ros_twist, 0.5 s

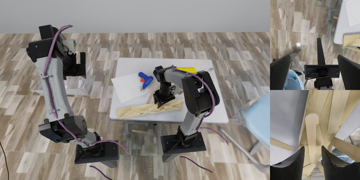R 227 -130 38, -13 -3 -99, -94 -32 13, 31. L 274 275 317, 45 0 -89, -1 -100 -1, 87. Camera -165 26 863, 52 -3 -85, -9 -100 -3

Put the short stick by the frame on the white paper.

right_twist: {linear: {x: 0.160, y: -0.140, z: 0.033}, angular: {x: 0.02, y: -0.24, z: -0.03}}
right_gripper: {position: 0.043}
left_twist: {linear: {x: 0.000, y: 0.000, z: 0.000}, angular: {x: 0.00, y: 0.00, z: 0.00}}
left_gripper: {position: 0.087}
